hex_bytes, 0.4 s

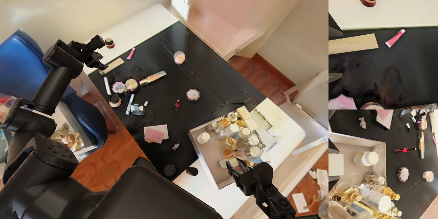R 281 667 13, -27 71 65, 92 0 38, 32. L -344 717 553, 29 87 40, 48 23 -84, 58. Camera 862, 0 94 35, 100 0 0

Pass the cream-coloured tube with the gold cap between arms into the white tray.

7CC7EF8358068057FFFFF624724A72A08786678724
